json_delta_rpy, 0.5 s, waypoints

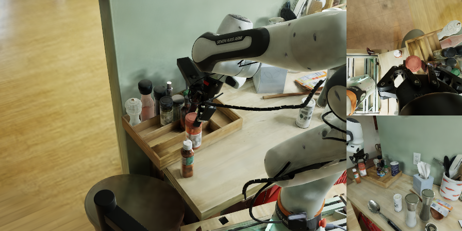R 319 203 185, -1 35 -94, 100 -1 -2, 55. Camera -539 495 984, 73 -19 -66, -26 -97 -1

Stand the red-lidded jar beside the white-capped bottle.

{"arm": {"position": {"x": -44.5, "y": -32.5, "z": -38.0}, "rotation": {"roll": -0.7, "pitch": -1.2, "yaw": 3.9}, "grip": 0.17}}
